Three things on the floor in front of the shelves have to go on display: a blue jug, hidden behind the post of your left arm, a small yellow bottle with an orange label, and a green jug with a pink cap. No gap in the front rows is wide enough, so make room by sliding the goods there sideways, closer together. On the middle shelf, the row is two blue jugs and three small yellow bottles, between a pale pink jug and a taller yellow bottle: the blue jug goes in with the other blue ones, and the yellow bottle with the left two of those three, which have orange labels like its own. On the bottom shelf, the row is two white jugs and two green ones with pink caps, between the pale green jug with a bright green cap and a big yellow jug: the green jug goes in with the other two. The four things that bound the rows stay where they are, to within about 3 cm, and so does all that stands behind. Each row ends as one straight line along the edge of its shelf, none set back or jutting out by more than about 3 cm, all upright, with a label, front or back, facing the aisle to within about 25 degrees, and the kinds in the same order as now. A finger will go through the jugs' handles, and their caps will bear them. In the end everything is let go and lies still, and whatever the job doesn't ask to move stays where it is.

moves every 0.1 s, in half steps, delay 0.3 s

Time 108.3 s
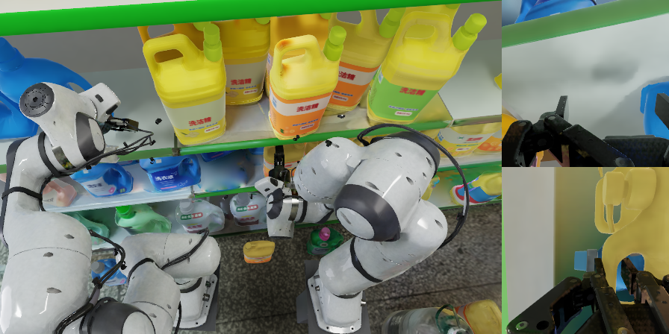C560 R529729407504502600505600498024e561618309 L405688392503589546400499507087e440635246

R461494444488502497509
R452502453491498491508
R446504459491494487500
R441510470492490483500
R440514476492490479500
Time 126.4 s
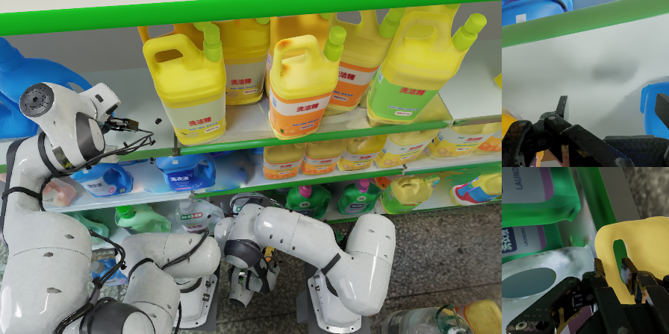C560 R523869355537546580479589458025e503720323 L405688392503589546400499507087e440635246

R513454515503510494476
R524458524503514494478e497466512
R531462531505514494480e498470516
R539458534505518494480
R541454534505520494480
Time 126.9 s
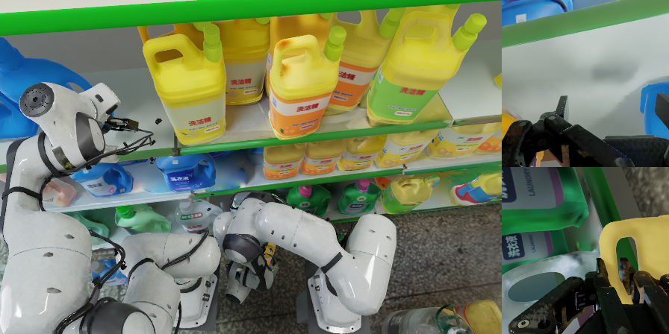C560 R525864356543547577478588459020e503715326 L405688392503589546400499507087e440635246

R547424533509522491490
R553400529515520489490
R549378513521516488490
R544376504521512488490
R538372502521508488490
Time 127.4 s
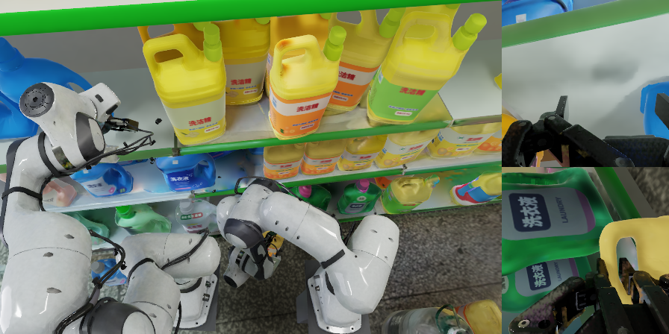C560 R536853365559542569475591467019e504706333 L405688392503589546400499507087e440635246

R536372503521504488490e490422475
R532370499521502488490e493420469
R528368499523500488490
R524368498521498488490
R522368500517498490490
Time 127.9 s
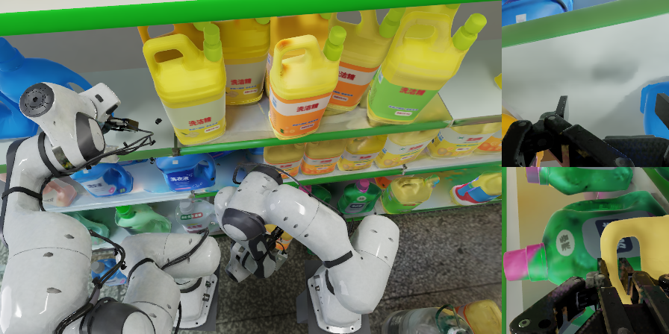C560 R547825365568525569480597484018e504689333 L405688392503589546400499507087e440635246

R518364500515496491490
R510364499515496491490
R504364500513494493490
R500366504511494495490
R501364508506490497490
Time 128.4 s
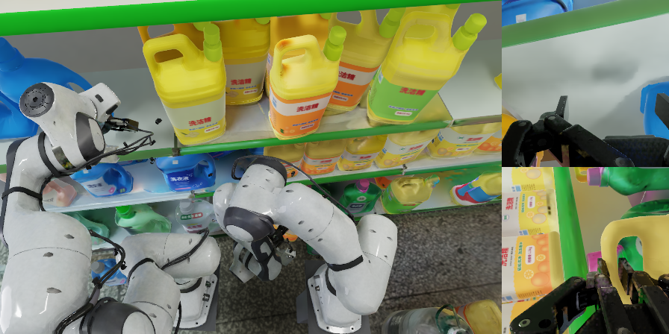C560 R552795365568511572487599497018e507668327 L405688392503589546400499507087e440635246

R503362510506486497490
R497368514502478496490
R490370519500470498490
R468384517502466498490
R453396510504466498490
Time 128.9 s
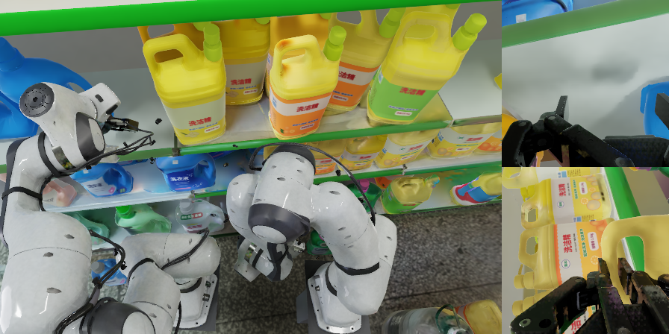C560 R552765367562507578489599500017e521642318 L405688392503589546400499507087e440635246

R439426504506470499490
R437438504506474499490
R441448508506478499490
R439448508506478499490
R433450510506478499490
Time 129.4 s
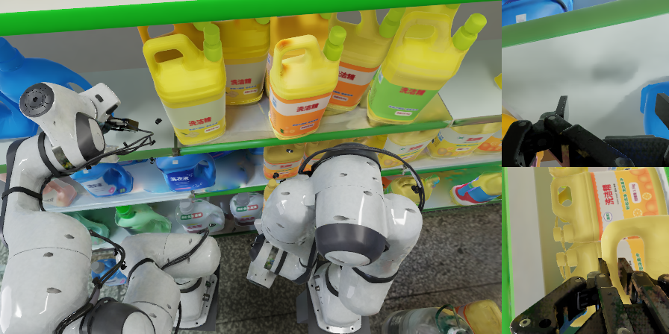C560 R543744369539508592489599496017e544622304 L405688392503589546400499507087e440635246

R433452510508478501490
R432454514508480501490
R430454513506480499490
R432452516506484499490
R440454518506486501490
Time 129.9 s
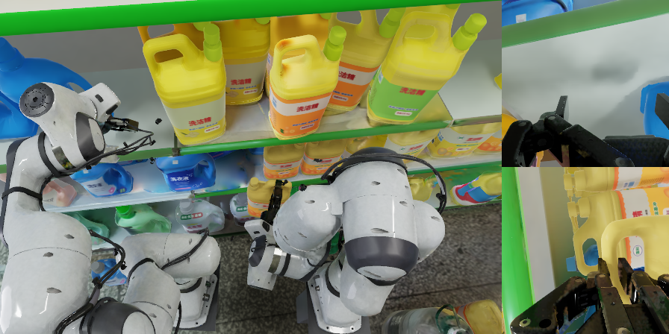C560 R526735371518507598490599495017e554618298 L405688392503589546400499507087e440635246

R458464516506490501490
R467470513504492500490
R469470509506492501490
R467466511506492501490
R471468511506494501490
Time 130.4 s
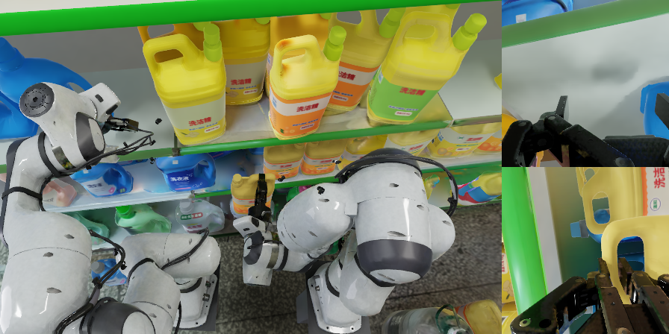C560 R512730374505506600491599494017e558617297 L405688392503589546400499507087e440635246

R481472510
R481472506506496501490
R481472506506496501490
R479472508506496503490
R481472508506496501490
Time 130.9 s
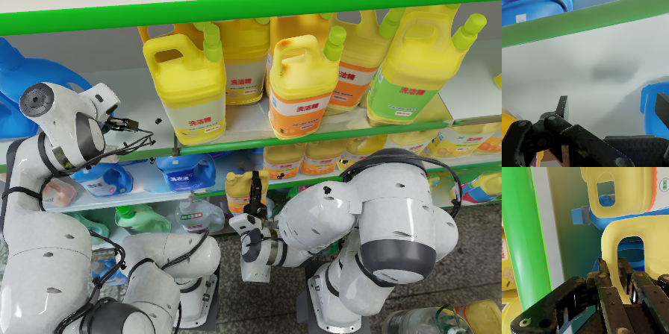C560 R507728375500506600491599494017e560617297 L405688392503589546400499507087e440635246

R481474508
R487476505
R491476505
R494476503
R494478503
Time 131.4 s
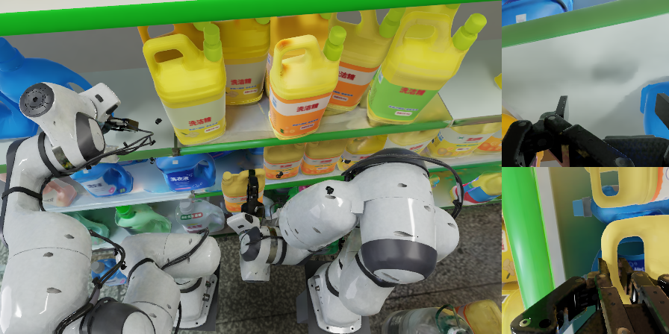C560 R504726376497506600491599494017e560617297 L405688392503589546400499507087e440635246

R494478503
R494478503
R494482501
R496492500
R498496500
hold
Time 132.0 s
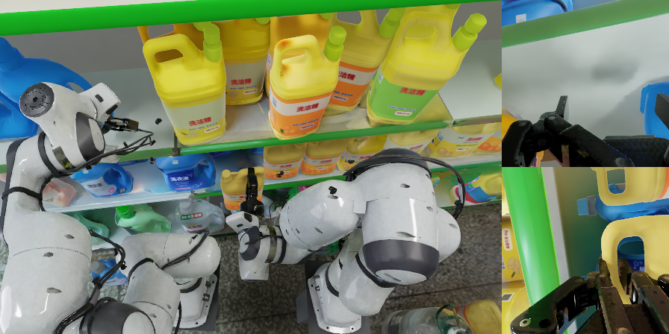C560 R503724376497504600491600496017e561616297 L405688392503589546400499507087e440635246

hold
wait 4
R499502508
R498502516500502502490
R497506530
R494508538500504500490
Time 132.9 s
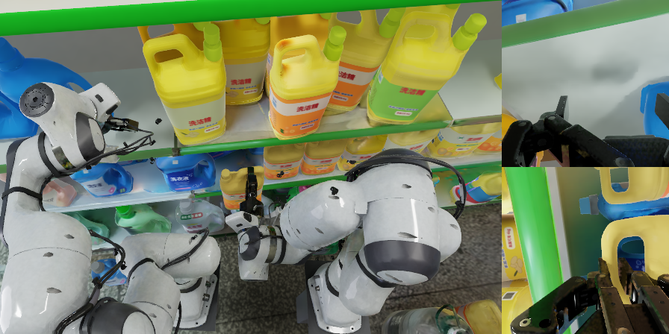C560 R503723376497503600491600496017e561616297 L405688392503589546400499507087e440635246

R492510545
R493508552500504500490
R493508554
R495510554500504500490
R493512552
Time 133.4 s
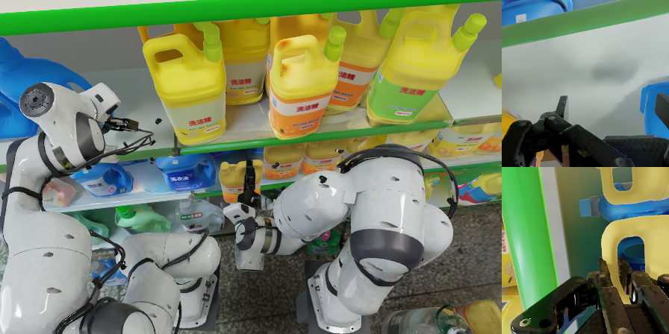C560 R502724385500503600491600497017e557617300 L405688392503589546400499507087e440635246

R493510550
R497506532
R500506524498502502490
R498508522
R498508522
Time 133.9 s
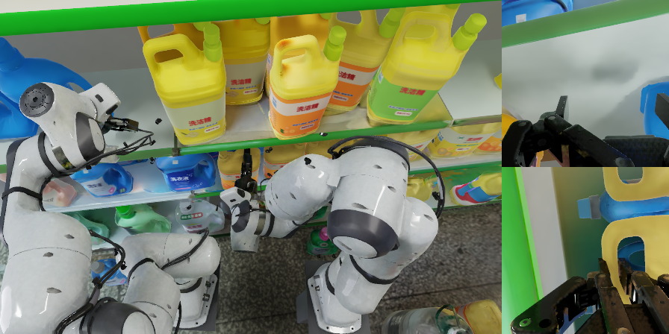C560 R500725397502502600491600498017e552619306 L405688392503589546400499507087e440635246

R500508520
R501508514
R499506512
R501506512
R503506508
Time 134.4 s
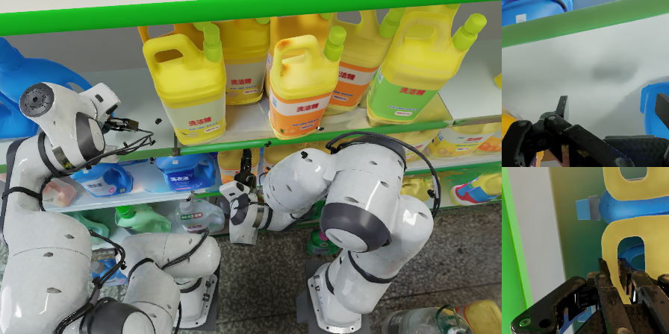C560 R500726402502502600490599498017e551620309 L405688392503589546400499507087e440635246

R501512506
R502516504
R502514502
R502510502
R502508502
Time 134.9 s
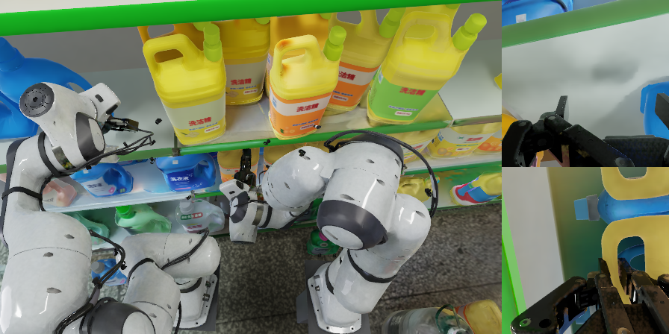C560 R499727404502503600490599498017e550621310 L405688392503589546400499507087e440635246

R502506502500500500514
R502504502500500500508
R502504500498500500508
R504510498
R506510499
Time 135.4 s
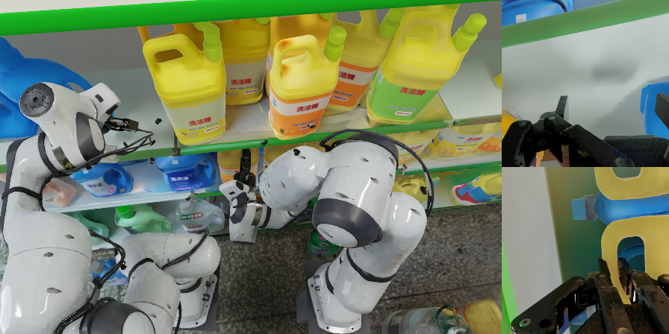C560 R499728404502502600490599498020e548621311 L405688392503589546400499507087e440635246

R506510499
R506510501
R502510500
R502510500
R502508500
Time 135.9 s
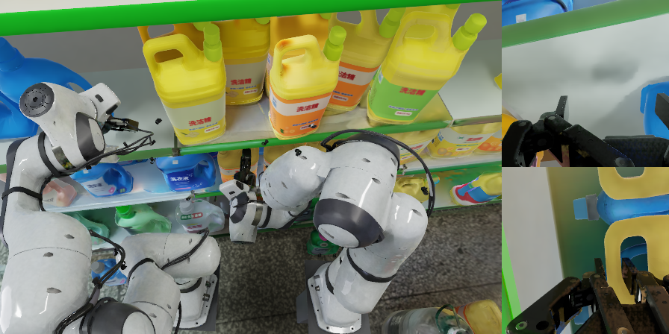C560 R499728404502502600490599498025e549621310 L405688392503589546400499507087e440635246

R502508500
R502506500
R500506498
R500506498
R500504498
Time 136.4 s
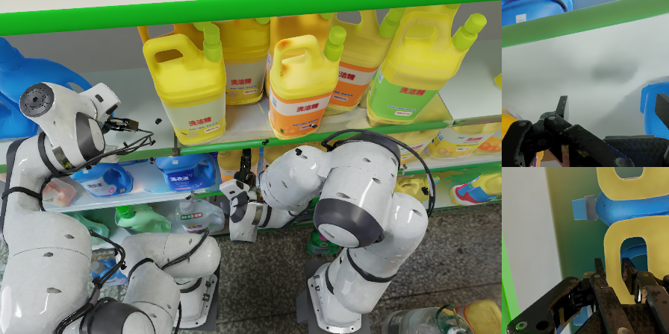C560 R499728404502503600490599498025e549621310 L405688392503589546400499507087e440635246

hold
hold
hold
R500500482496500496500
R499498464493498489500
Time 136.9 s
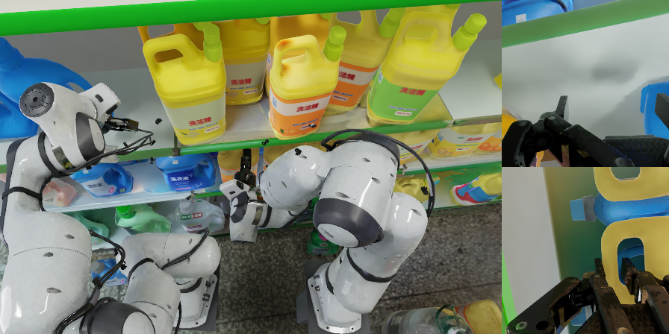C560 R499729404502503600490599497025e549621310 L405688392503589546400499507087e440635246

R498494442490494483507
R501492432488492479507
R500504436489490473540
R496516441489486469540
R494534459489486467540
R495542469491486467540
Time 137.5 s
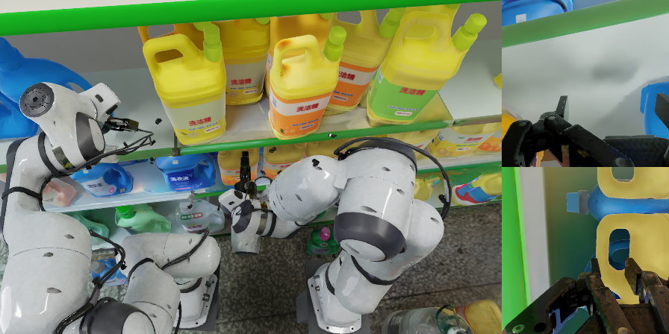C560 R499729392498511599505599489033e555618305 L405688392503589546400499507087e440635246

R494550481491484467535
R491556485491482467526
R493558491491484467517
R493560493493484467508
R492564497493484467500
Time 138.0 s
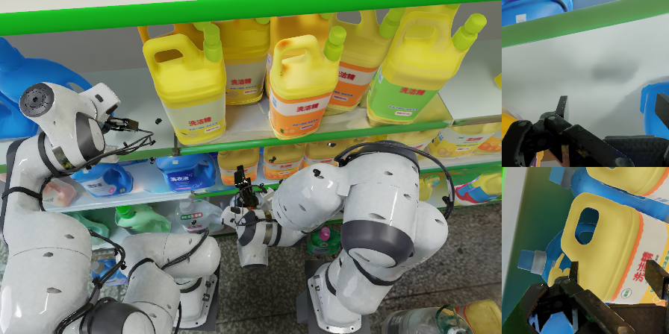C560 R497739382489522597538591484075e555618303 L405688392503589546400499507087e440635246

R496566500493484467500
R496566502491482467500
R496566500493482467500
R498566502493482467500
R496568502493482467500
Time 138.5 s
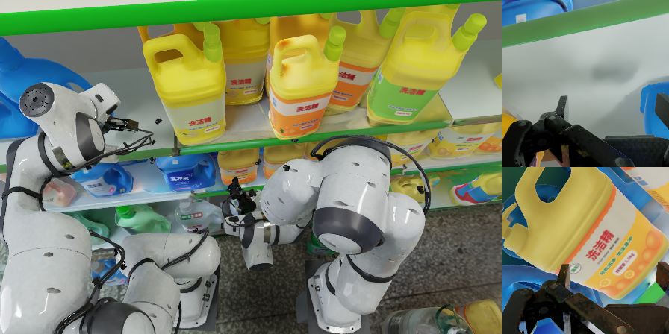C560 R496756380483532593566574486088e545622309 L405688392503589546400499507087e440635246

R498568502493480467500
R500568504493480467500
R502568502493480467500
R502568504493480469500
R504568504495480469500
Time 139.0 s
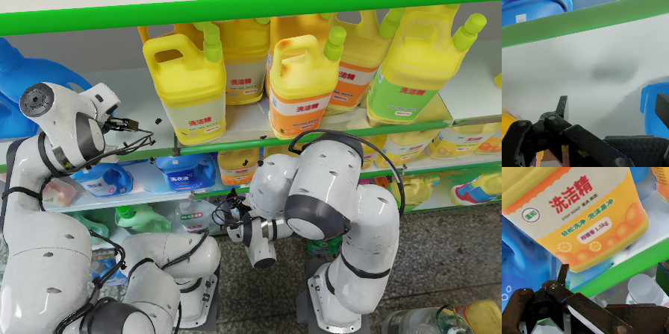C560 R496773379479544587587549496088e535629317 L405688392503589546400499507087e440635246

R506566505495480469500
R502540502496488482500e487524527
R500530502497490486500e494518525
R504530502498488484500
R506540503496488483500
